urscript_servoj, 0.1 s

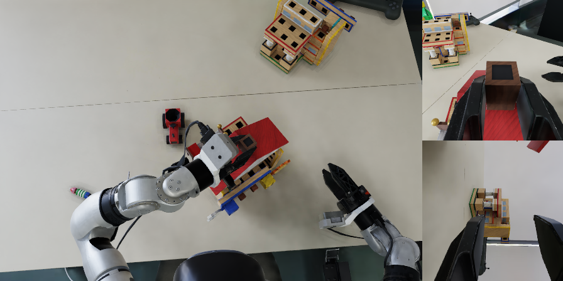R joints 18 -58 -12 14 -48 -50 -29, 255 -258 116, 86 51 -2, 2 1 100, 44. L joints -66 39 -31 -29 -92 51 29, 290 -72 238, 51 -81 -28, -85 -53 0, 24. Camera 69 12 950, 31 -2 -95, -8 -100 0
servoj([0.3101, -1.0146, -0.2170, 0.2382, -0.8362, -0.8642, -0.5039]) # right
rq_move(121) # right
servoj([-1.1499, 0.6803, -0.5397, -0.5005, -1.6101, 0.8901, 0.5074]) # left
rq_move(182) # left

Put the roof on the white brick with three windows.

rq_move(120) # right
servoj([-1.1328, 0.6791, -0.5494, -0.5103, -1.5664, 0.8809, 0.4672]) # left
rq_move(223) # left
